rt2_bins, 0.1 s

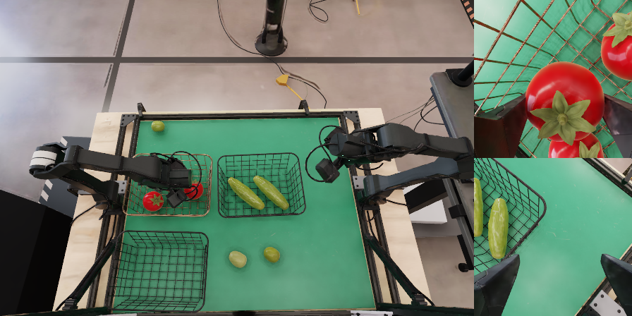R 69 -273 223, 35 30 -89, 66 -75 1, 79. L 55 256 74, 31 2 -95, -75 -61 -25, 64. Camera -309 12 1033, 43 0 -90, -2 -100 -1

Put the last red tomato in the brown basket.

0 128 128 128 128 128 128 0 128 129 125 128 128 127 102
